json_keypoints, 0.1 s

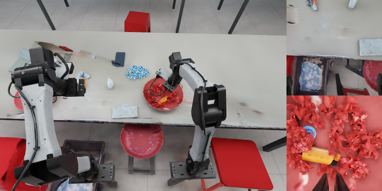R 417 -154 116, 20 19 -96, 78 -63 4, 10. L 275 288 313, 45 0 -89, 1 -100 1, 98. Camera -113 4 844, 56 -2 -83, -3 -100 0
{"right": {"points": [394.1, -176.2, 231.2, 405.7, -144.5, 115.1, 429.3, -163.4, 116.2]}, "left": {"points": [220.2, 288.0, 419.6, 275.2, 228.7, 313.0, 273.9, 346.9, 312.2]}}

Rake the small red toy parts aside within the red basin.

{"right": {"points": [401.6, -175.1, 219.4, 400.3, -144.7, 102.1, 431.1, -158.6, 103.0]}}
